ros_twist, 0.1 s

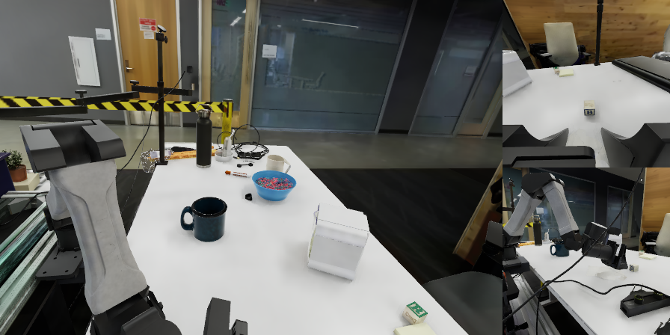R 382 -359 36, 95 -15 -26, -16 -99 -4, 62. Camera 294 -530 484, 20 90 -40, 98 -18 9

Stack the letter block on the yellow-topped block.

twist: {linear: {x: 0.000, y: 0.000, z: 0.000}, angular: {x: 0.00, y: 0.00, z: 0.00}}
gripper: {position: 0.062}
